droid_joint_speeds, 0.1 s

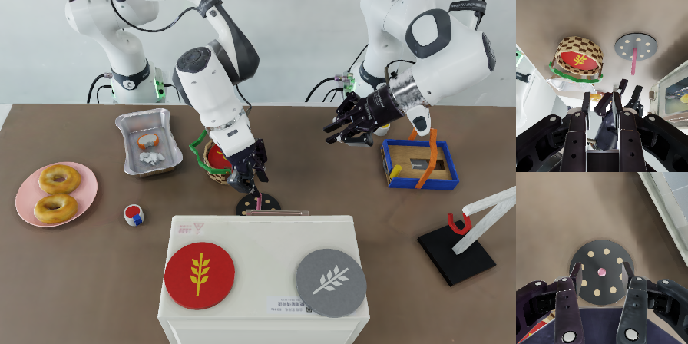R joints 19 11 16 -121 17 154 -44, 525 -3 110, 18 38 -91, 90 -43 0, 45. L joints -60 -17 41 -135 -42 125 -91, 449 159 208, -5 -70 -71, 98 10 -16, 26. Camera 1059 -40 887, -59 4 -80, 2 100 3

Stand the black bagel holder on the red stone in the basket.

[0.01, 0.13, 0.01, -0.04, 0.02, 0.16, -0.05, 0.48, 0.00, 0.00, 0.00, 0.01, 0.00, -0.01, 0.00, 0.71]
